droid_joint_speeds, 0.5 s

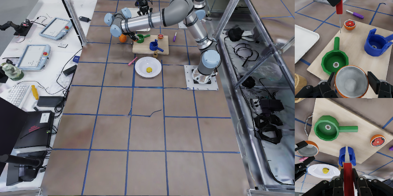R joints 93 -81 105 -99 -56 -298, 452 -63 199, -27 54 -80, -89 -45 -1, 18. L joints -101 -133 -68 -104 66 -211, 547 25 104, -60 -31 -74, -46 89 0, 66. Camera 462 1122 1000, -2 -48 -88, -100 -1 3

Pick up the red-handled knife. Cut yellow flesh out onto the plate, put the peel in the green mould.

[0.00, 0.00, 0.00, 0.00, 0.00, 0.00, 1.00, -0.01, -0.13, 0.20, -0.21, -0.06, 0.07, 0.68]
